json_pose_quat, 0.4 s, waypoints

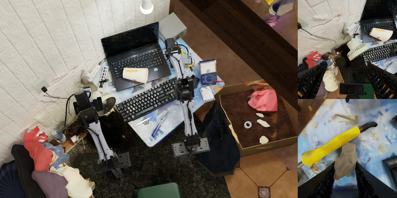R 529 -272 403, 12 -30 -95, -97 17 -17, 43. L 269 275 710, 53 2 -85, 1 -100 -2, 93. Camera -355 84 2518, 31 -6 -95, -19 -98 0
{"right": {"position": [0.529, -0.272, 0.403], "rotation": [0.051, 0.626, -0.762, 0.156], "gripper": 0.043}, "left": {"position": [0.269, 0.275, 0.710], "rotation": [0.010, -0.962, -0.004, -0.274], "gripper": 0.093}}

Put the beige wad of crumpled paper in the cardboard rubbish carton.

{"right": {"position": [0.490, -0.270, 0.465], "rotation": [0.040, 0.654, -0.740, 0.151], "gripper": 0.038}, "left": {"rotation": [0.008, -0.962, -0.002, -0.273], "gripper": 0.094}}
